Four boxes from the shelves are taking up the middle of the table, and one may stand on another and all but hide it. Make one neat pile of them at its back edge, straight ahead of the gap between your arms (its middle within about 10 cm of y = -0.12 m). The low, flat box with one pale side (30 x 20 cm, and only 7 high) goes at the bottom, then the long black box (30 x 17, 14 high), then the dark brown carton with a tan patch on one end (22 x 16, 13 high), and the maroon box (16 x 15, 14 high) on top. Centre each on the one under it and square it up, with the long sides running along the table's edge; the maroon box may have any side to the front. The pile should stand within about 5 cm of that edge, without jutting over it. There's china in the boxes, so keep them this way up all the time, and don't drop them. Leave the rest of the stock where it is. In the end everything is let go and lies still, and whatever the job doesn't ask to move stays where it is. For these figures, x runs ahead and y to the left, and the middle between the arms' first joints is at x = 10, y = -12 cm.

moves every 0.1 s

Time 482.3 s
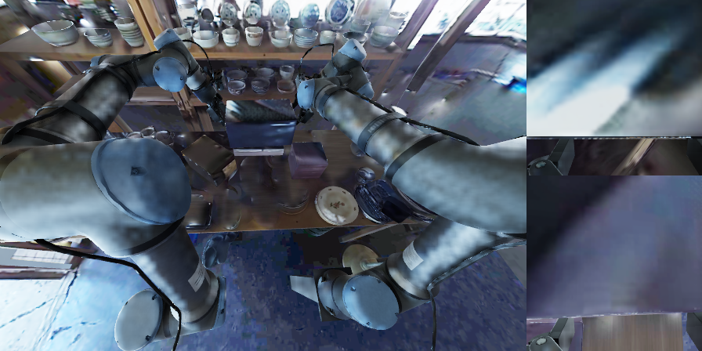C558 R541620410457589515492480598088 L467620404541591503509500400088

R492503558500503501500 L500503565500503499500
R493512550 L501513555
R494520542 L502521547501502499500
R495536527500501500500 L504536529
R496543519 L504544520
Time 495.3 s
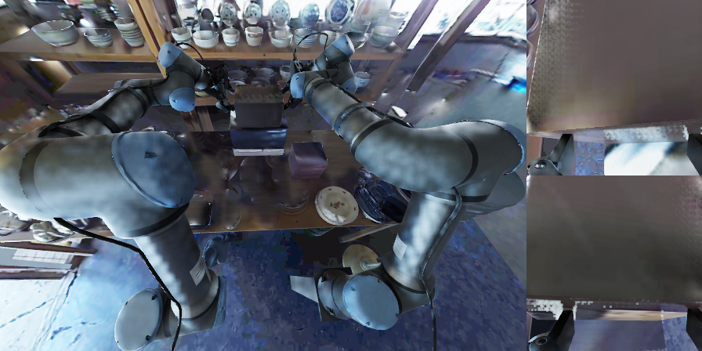C558 R529616430442579519495474596088 L476616428555574539505544410088

R509504500 L490504500
R513504500 L486501501
R518501501 L480500500
R520499501 L478498500
R517499501 L482498500
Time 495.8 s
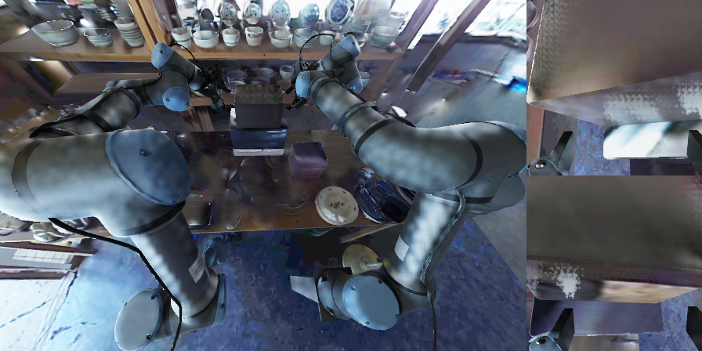C558 R535616431442579518495474596088 L469616428555574539505544410088

R511499500 L488499500
R504500500 L494499501
R502500499 L496500501
L498500501
L498500501
L498500501
L498500501
L498500501
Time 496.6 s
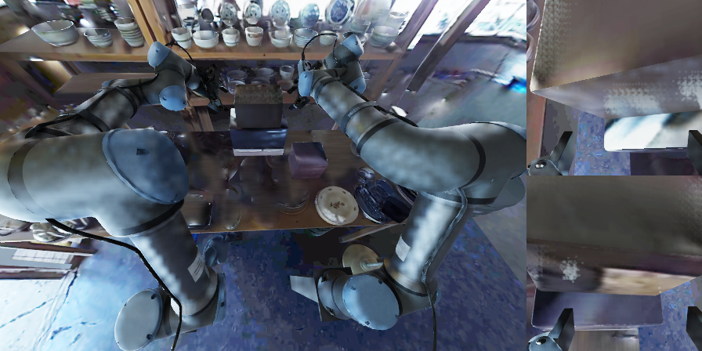C558 R537616431442579518495474597088 L467616428555574539505544410088

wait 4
R501500500 L500499500
R502501499 L500496500
R507503495 L500481500
R512505491501500500500 L500467499
R520508486503500499500 L501444498
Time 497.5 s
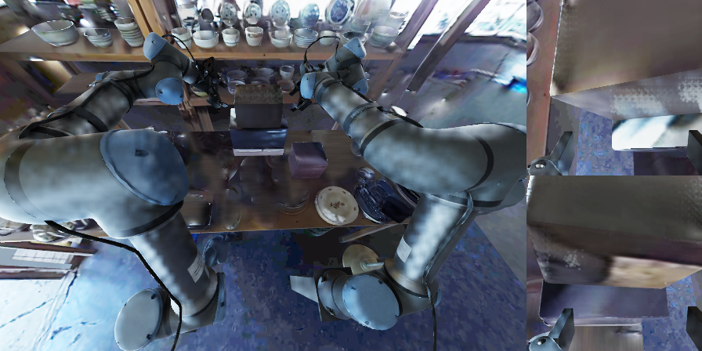C558 R540618428442579518495474596088 L467608428555574539505543410088

R524510482503500499500 L503433497
R528512479503500498500 L514434491
R530512479503501499500 L525444485
R530512478503501499500 L545464473
R531512478503501499500 L556476466
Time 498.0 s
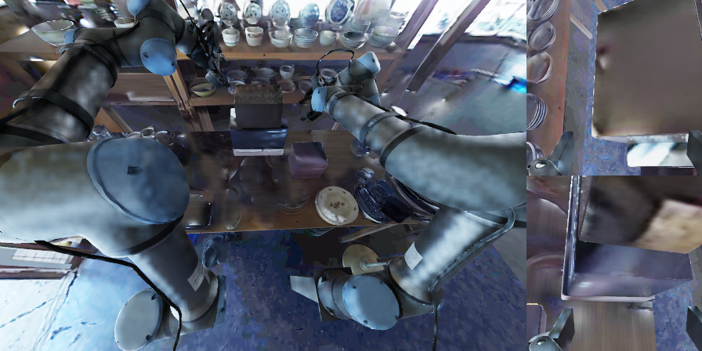C558 R553623419443579522496470595088 L477585422555574539505544410088

R530512478503500498500 L568492457
R530512478504500498500 L571496456
R530512478503501498500 L573499454
R530512478503501499500 L573499455
R531513479503501499500 L572501455
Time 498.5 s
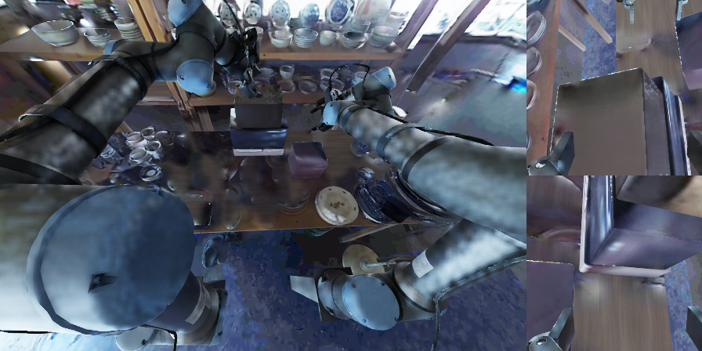C558 R566629409446580527496466594088 L509583403555574539505544410088

R531513478503500499500 L571503456
R530512478503500499500 L561516462
R530512478503500499500 L552527467
R530513478503501499500 L536550477
R530513478503501498500 L528562482
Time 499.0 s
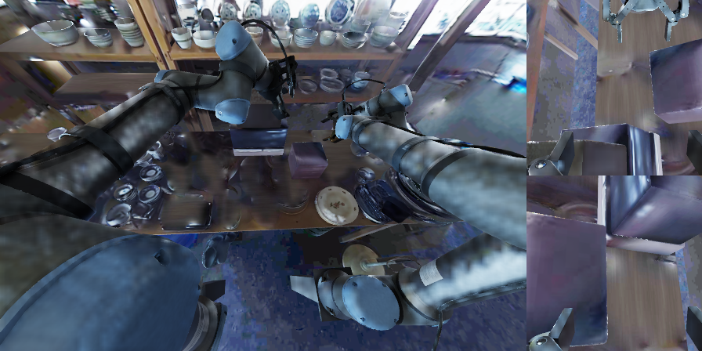C558 R580634398447579530496462592088 L532595388555574539505544410088

R530512478503501498500 L518577488
R530512478504500498500 L516582489
R530512479503501499500 L513582491
R528512479503500499500 L512579492
R523510484 L510565493
